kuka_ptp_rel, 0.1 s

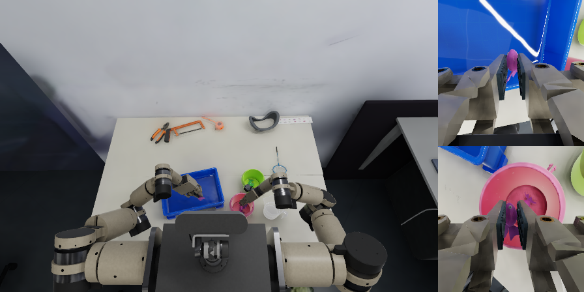R joints 153 -91 28 106 65 -102 -124, 292 -116 124, 2 36 -93, 61 -75 -27, 11. L joints -119 -105 151 -111 -28 115 -95, 329 91 115, 2 -36 -93, 25 -90 35, 11. Camera -91 -26 1241, 52 2 -85, 1 -100 -2

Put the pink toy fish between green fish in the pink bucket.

R: PTP_REL {A1 -1.52, A2 -1.87, A3 1.48, A4 -1.08, A5 -2.08, A6 -2.73, A7 -1.56}
R: GRIP(4.4)
L: PTP_REL {A1 0.15, A2 -0.01, A3 0.17, A4 0.37, A5 0.21, A6 -0.37, A7 0.11}
L: GRIP(5.4)
